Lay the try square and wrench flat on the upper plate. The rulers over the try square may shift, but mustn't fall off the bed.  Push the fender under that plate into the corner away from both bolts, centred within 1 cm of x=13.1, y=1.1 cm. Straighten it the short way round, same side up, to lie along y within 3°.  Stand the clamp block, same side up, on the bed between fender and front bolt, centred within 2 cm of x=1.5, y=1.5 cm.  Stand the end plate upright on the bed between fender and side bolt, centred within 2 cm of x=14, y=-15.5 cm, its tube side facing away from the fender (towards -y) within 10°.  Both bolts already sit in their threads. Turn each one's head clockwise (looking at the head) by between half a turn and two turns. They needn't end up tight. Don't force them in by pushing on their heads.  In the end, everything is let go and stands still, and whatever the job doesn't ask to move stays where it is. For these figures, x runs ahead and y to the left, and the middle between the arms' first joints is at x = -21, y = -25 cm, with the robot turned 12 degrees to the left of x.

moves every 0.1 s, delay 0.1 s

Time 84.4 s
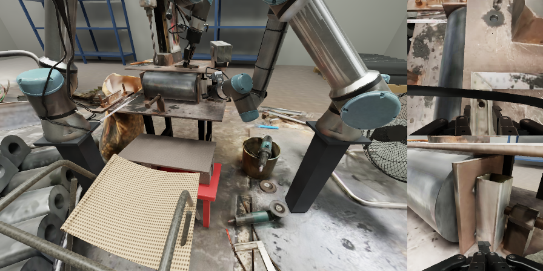C534 R499583464455547576586500551001 L472546487467594506519501598031

L499513498501501501490
L499511499
L499508499
L499506499500500501518
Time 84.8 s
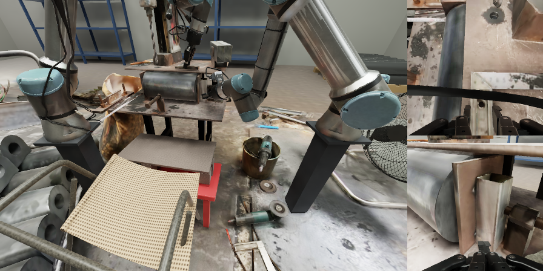C534 R499583464455547576586500551001 L472548487467594507519500598031

L499505499500500501518
L499504500500500501518
L499503500500500501518
L499501500500500500518
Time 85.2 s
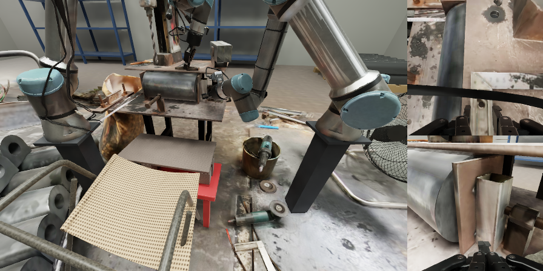C534 R499583464455547576586500551001 L472549487467594507519500598044

L499500500500500500505
hold
hold
hold
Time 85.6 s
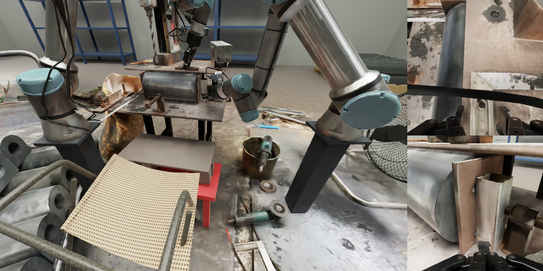C534 R499583464455547576586500551001 L472549487466594507519500598049

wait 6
L501494500
L501488500
L502479496502500499500
L503471492505501498500
